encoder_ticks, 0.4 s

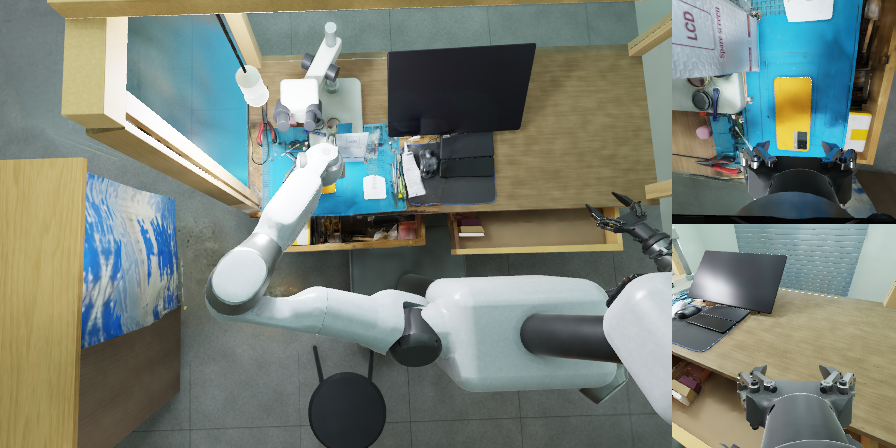R joints 83 -74 -86 117 3 -29 -79, 295 -449 98, 75 31 -58, 38 -92 1, 89. L joints 105 22 -50 -110 -7 35 58, 383 454 80, 9 23 -97, -99 -2 -10, 89. Camera 144 357 1164, 10 0 -100, -3 -100 0
2998,1202,1075,3377,2086,1714,1146,89,3240,2296,1482,801,1963,2442,2705,89

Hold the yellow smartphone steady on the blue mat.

2998,1202,1075,3377,2086,1714,1146,89,3408,2404,1420,893,1901,2456,2667,89
